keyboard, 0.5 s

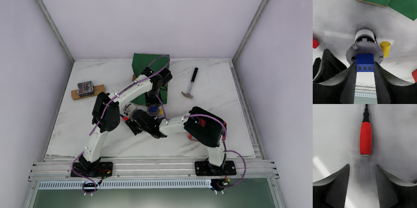R -123 923 418, -64 59 48, 61 2 79, 46. L -13 848 491, -6 98 18, 99 3 16, 30. Camera 960, 0 86 51, 100 0 0

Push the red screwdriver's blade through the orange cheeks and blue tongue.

R> a7 f1 w6 L> s1 x30
